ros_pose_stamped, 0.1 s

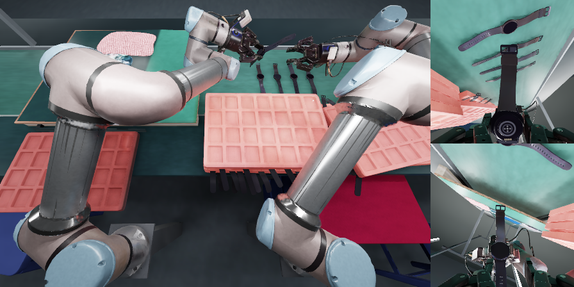R 733 -325 194, 4 100 -9, -92 0 -40, 42. L 747 -198 198, 3 -91 -42, 93 -13 35, 42. Camera 120 0 649, 40 0 -91, -1 -100 0
right_pose: {position: {x: 0.7333, y: -0.3253, z: 0.1941}, orientation: {x: -0.609, y: 0.416, z: 0.358, w: 0.573}}
right_gripper: {position: 0.0417}
left_pose: {position: {x: 0.7474, y: -0.1981, z: 0.1985}, orientation: {x: 0.694, y: 0.478, z: -0.290, w: 0.455}}
left_gripper: {position: 0.0422}

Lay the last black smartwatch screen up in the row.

right_pose: {position: {x: 0.7332, y: -0.3253, z: 0.1942}, orientation: {x: -0.609, y: 0.416, z: 0.358, w: 0.573}}
right_gripper: {position: 0.0420}
left_pose: {position: {x: 0.7415, y: -0.2096, z: 0.2078}, orientation: {x: 0.682, y: 0.442, z: -0.316, w: 0.490}}
left_gripper: {position: 0.0024}
